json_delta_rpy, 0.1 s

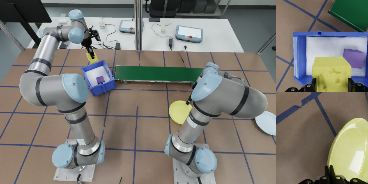R 407 -384 64, -48 37 -79, -64 46 61, 4. L 682 344 261, 0 0 -100, -85 -53 0, 50. Camera -93 -31 1028, 52 2 -85, 3 -100 -1

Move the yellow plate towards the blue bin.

{"right": {"position": {"x": 0.0, "y": 1.0, "z": 0.2}, "rotation": {"roll": 0.0, "pitch": 0.1, "yaw": -0.2}, "grip": 0.01}, "left": {"grip": 0.11}}
